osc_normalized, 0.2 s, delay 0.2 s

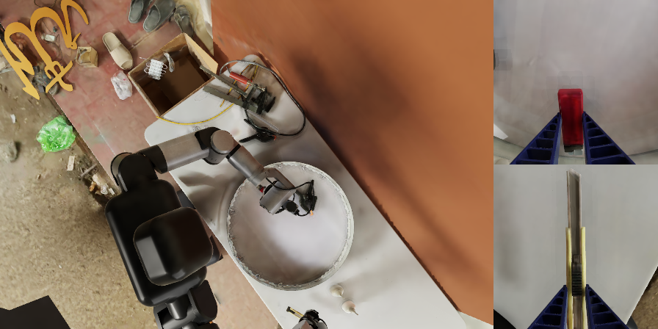R 285 -528 56, 12 -16 -98, -81 -58 0, 19. L 364 -17 45, -1 0 -100, -87 -49 1, 23. Camera 269 1 1474, 4 9 -99, 91 -41 0

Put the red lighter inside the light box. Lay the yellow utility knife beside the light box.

[-0.003, -0.004, -0.051, -0.001, 0.001, -0.001, 1.00, -0.003, 0.002, -0.031, 0.000, 0.000, 0.000, 1.00]
